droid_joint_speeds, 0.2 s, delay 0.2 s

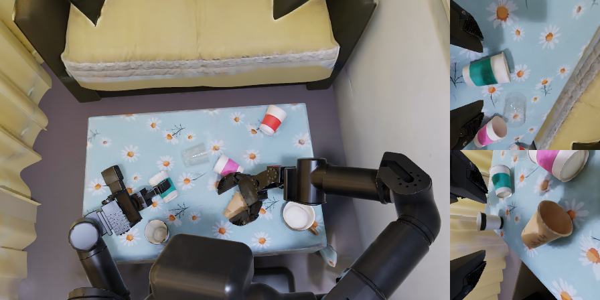R joints -87 -52 122 -112 139 -3 -32, 296 -28 126, -21 68 -70, -95 -31 -2, 82. L joints 4 1 23 -121 81 86 49, 390 183 92, 51 -30 -80, 19 -87 45, 82. Camera 73 -36 1298, 33 -1 -94, -7 -100 -1

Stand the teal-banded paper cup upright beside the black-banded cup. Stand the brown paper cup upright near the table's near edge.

[0.02, 0.08, -0.01, 0.17, 0.10, 0.14, -0.19, 0.00, -0.17, -0.01, -0.16, 0.26, 0.48, -0.15, 0.83, 0.00]
